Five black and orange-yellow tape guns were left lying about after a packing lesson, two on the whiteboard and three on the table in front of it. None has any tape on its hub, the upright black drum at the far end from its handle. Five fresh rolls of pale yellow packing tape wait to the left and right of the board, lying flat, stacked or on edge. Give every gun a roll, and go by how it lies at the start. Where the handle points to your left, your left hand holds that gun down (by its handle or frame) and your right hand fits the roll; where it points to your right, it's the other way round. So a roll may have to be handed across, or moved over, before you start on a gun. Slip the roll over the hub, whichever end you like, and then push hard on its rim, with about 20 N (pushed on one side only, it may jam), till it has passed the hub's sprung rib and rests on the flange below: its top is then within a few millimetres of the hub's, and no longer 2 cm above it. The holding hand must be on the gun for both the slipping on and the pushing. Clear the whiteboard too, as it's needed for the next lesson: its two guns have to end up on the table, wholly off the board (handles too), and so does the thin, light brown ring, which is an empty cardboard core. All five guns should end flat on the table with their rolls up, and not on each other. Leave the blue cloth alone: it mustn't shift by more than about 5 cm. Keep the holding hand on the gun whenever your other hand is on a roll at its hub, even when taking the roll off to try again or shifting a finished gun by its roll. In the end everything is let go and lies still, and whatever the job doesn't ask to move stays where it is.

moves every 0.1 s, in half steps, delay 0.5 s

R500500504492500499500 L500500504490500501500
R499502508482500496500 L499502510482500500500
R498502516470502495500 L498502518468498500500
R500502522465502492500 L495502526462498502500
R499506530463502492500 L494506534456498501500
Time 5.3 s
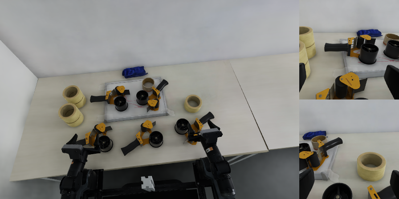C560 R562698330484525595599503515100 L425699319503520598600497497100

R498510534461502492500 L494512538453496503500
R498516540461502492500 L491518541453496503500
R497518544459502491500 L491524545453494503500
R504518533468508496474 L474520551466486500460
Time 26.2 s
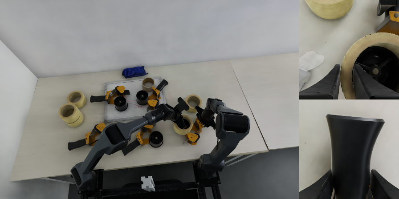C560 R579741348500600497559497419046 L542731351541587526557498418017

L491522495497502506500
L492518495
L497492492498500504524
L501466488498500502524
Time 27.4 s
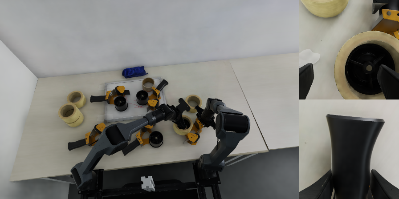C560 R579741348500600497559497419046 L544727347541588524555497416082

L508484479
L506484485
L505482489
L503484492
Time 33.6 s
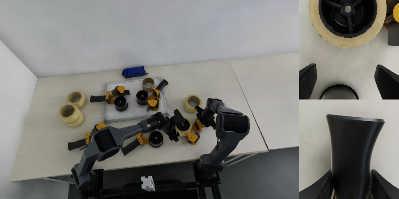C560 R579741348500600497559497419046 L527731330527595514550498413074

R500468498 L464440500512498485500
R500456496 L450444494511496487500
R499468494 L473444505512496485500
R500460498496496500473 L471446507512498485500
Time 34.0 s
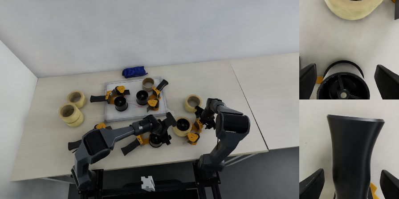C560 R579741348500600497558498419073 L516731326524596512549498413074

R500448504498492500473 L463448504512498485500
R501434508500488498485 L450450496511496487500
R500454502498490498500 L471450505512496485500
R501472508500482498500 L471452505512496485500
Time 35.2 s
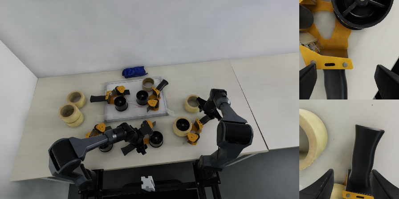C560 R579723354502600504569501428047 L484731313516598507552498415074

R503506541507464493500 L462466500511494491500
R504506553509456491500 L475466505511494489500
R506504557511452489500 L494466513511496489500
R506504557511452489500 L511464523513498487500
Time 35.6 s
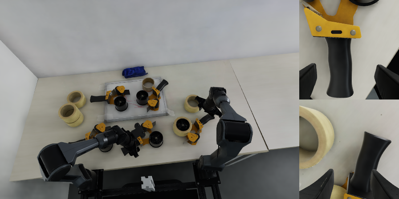C560 R580723357503600505578501437047 L474731309514599506554497416074

R504504553511454491500 L517464526515498488500
R504506539507466493500 L517464526515498488500
R502506532507470495500 L519464524516498486500
R501506530505474494500 L518470522513498489500
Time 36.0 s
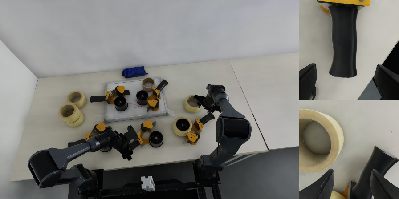C560 R580723365504599511589501454047 L467731306512599504556497417074

R501506530504476496500 L514478520509498491500
R501506526504480496500 L510488515507500495500
R500506520504484498500 L505494509
R500506518504486498500 L504498502
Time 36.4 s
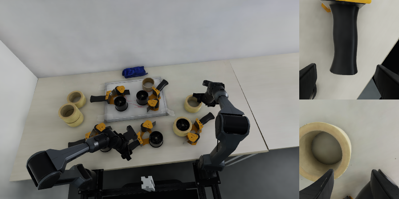C560 R581722371505598517596499473047 L467729306514599506556497417074

R502506520504486498500
R504506523504484496500
R504506519502486496500
R505506513502492498500
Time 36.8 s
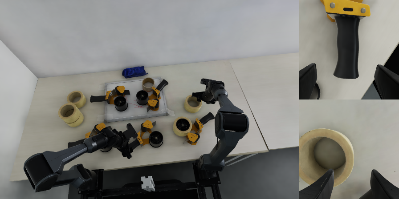C560 R581722375505598520599498484047 L469727309518598510557499418074

R505506507
R504506504
R504508504
R504508504
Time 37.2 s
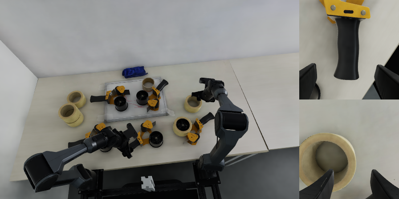C560 R580722378504597522600498492047 L469726309518598511557499418074

R504506502
R504504502
hold
hold
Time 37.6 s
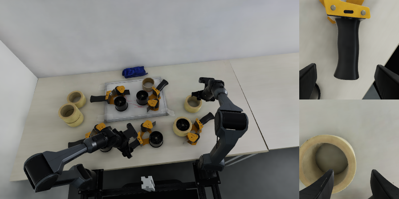C560 R580723378504597523600497493047 L469726309518598511557499418074

hold
hold
hold
L502520502
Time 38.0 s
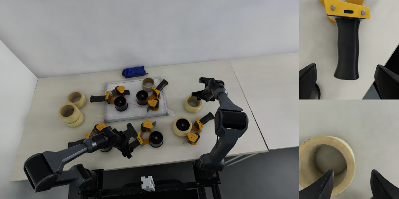C560 R581723379504597523600497493047 L469726309518598511557499418074

L504540502
R498516500 L504564500
R496532500 L502580496
R496546500 L503578494
R495554493 L501570492
R495554493 L499564492
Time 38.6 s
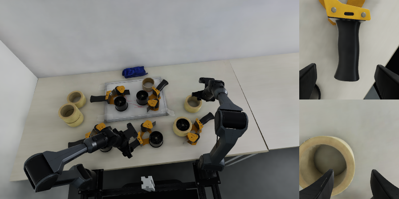C560 R581723379504597523600497493047 L470728310519597513557500418074

R493552493 L497562490
R493536493 L497544490
R493522493 L495528489
R495510491 L495516489
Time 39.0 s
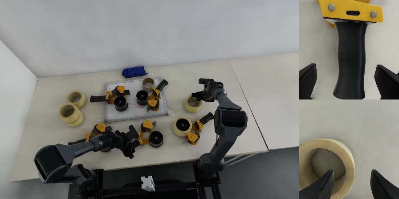C560 R581729380504597524600497493047 L471739311519597513557500418074

R495506491 L493514487
R493506491498498500460 L493512487494500503460
R493506491498498500460 L492512485494500503460
R495504493498500500468 L493510489496500504460
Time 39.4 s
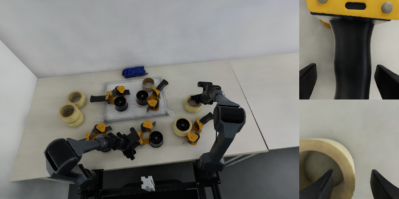C560 R581735380504597524600497493047 L471745311519597513556500417074

R496502496498500500485 L493506491496500502460
R498502496498500500485 L493506491496500502460
R498502496498498500485 L495506491498500502460
R498482496 L495502491
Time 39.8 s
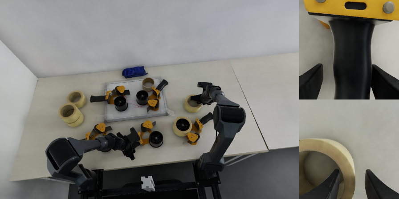C560 R581735379504597523600497493015 L471746311519597512556499417047

R498462496 L495498491
R498440496 L495498491
R501422506 L495498491
R504416517508500499490 L495498493
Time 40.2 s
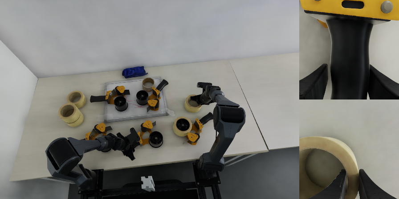C560 R581735379504597523600497493015 L471746311520597512556499417047

R504424519508500499490 L495498493
R504436515506500499490 L495498493
R505444513506500499490 L496498496
R505450513506500499490 L496498496
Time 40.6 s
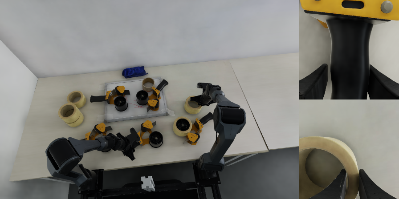C560 R580731376503598519600498494015 L471746311520597512556499417047

R505452513506500499490
R505454513508500499490
R505456513508500499490
R507456513508502499490
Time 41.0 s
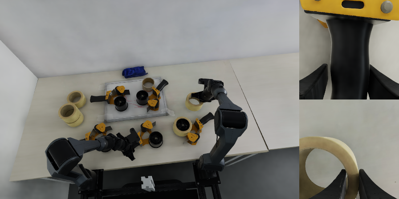C560 R580723377503598519600498494015 L471746310519597512556499417047

R506458515508502499490
R504464515508500499490
R505468513506500499490
R505472513506500499490
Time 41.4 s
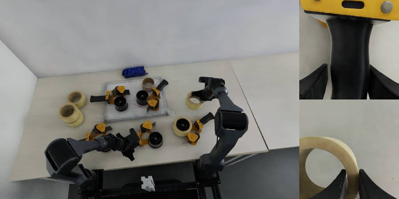C560 R580720377503598519600498494015 L471746310519598512556499417047

R505472513508502499490
R507474513508502499490
R507474513508502499490
R505478513506500499490
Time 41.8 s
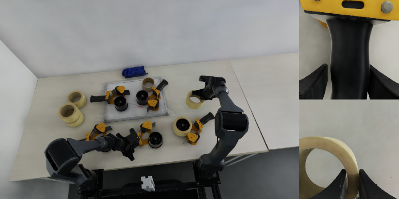C560 R580718377503598519600498494015 L471746310519598512556499417047

R503486508
R502494502
hold
hold
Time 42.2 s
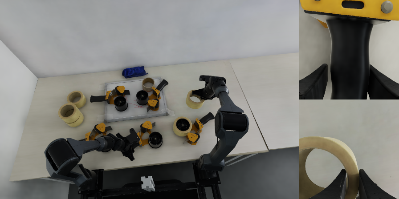C560 R580717378503598521600498494015 L471746310519598512556499417047

hold
hold
R492500499500498500490
R467498492500490500490
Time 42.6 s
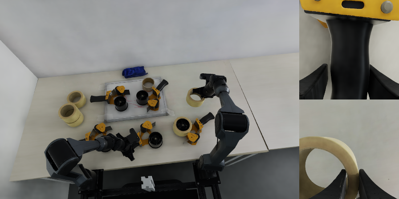C560 R580715379504597522600498494015 L471746310519598512556499417047

R427494484500478500490
R387492467500466500490
R355492449498456500490
R339494428498448500490
R335494407498442500490
R341496390496440500490
R353498377496438500490
R370500367496440500490
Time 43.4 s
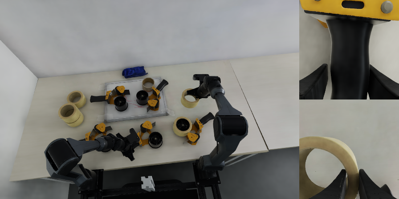C560 R565712376500597524599497510015 L471746310519598512556499417047

R392504365498442500490
R416506372498448500490
R438506388496456500490
R457506413496466500490
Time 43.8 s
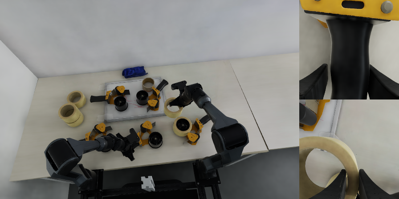C560 R538710360492597523590497543015 L471746310519598512556499417047

R474508441498476500490
R488508464498488500490
R496508481
R497508492
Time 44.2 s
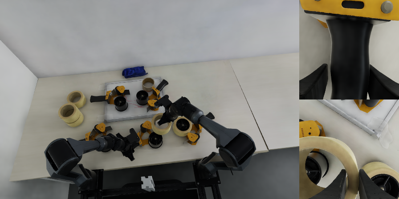C560 R522709339486597520572497569015 L471746310519598512556499417047

R499508494
R499508494
R499508494
R498506496
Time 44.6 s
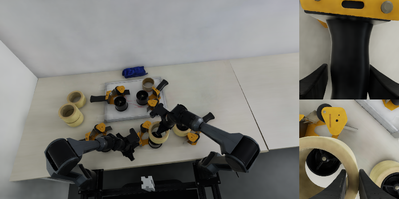C560 R519709333484597518565497576015 L471746310519598512556499417047

R496504498
R496502500
hold
hold
hold
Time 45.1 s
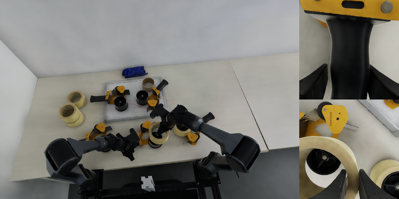C560 R520710332485597517565497576015 L471746310519598512556499417047

hold
R496508498
R492516495
R489522493
